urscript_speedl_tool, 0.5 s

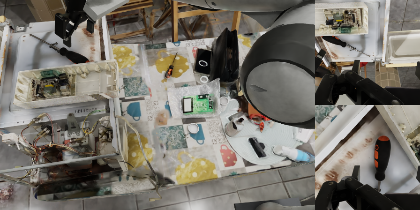R -211 506 471, -24 96 -13, -51 -24 -82, 89. L -416 322 251, -3 87 49, -100 2 -9, 89. Camera 904, 4 89 45, 100 -4 0

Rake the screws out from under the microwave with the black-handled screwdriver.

speedl(in_tool([0.001, 0.002, 0.088, 0.00, 0.01, -0.01]), a=5) # right
rq_move(102) # right
speedl(in_tool([0.000, 0.000, 0.000, 0.00, 0.00, 0.00]), a=5) # left
rq_move(0) # left
